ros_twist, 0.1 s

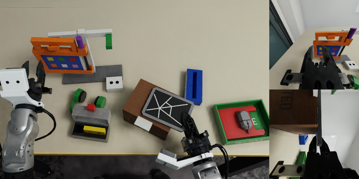R 298 -149 90, 97 24 0, 0 0 100, 8. L 409 244 183, 100 6 -1, 6 -100 0, 28. Camera 78 -9 677, 46 -1 -89, -1 -100 0

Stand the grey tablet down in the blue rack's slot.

right_twist: {linear: {x: -0.004, y: 0.003, z: 0.086}, angular: {x: -0.02, y: 0.05, z: 0.02}}
right_gripper: {position: 0.000}
left_twist: {linear: {x: -0.116, y: -0.126, z: -0.066}, angular: {x: 0.05, y: -0.07, z: -0.74}}
left_gripper: {position: 0.056}
